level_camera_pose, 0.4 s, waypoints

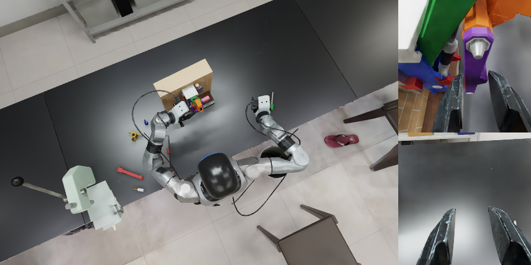R 264 1027 398, -12 39 91, 99 -6 16, 34. L -40 990 320, 76 49 43, 48 2 -88, 23. Camera 1189, -1 98 22, 100 1 0
R566757350488539591599494516034 L490748330576549543548502412023

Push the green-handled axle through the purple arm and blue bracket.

R584772349504575565600503490034 L490748330576549543548502412016
